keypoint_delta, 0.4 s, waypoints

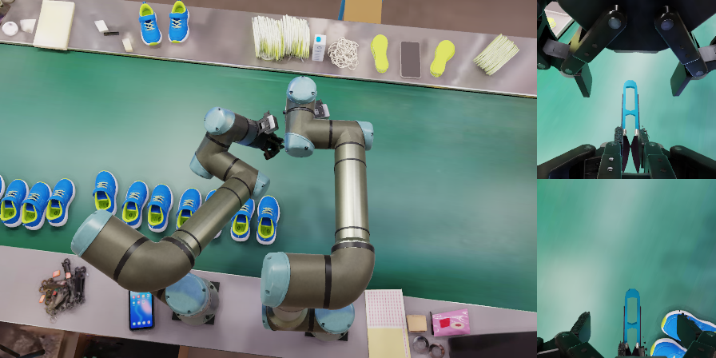R 84 1470 634, 0 100 0, 23 0 -97, 87. L 33 1489 622, 56 82 13, 23 0 -97, 18. Camera 1714, 0 95 32, 100 0 0

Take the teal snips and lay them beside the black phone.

R500474500499500506501500497 L500500500496500517504500483
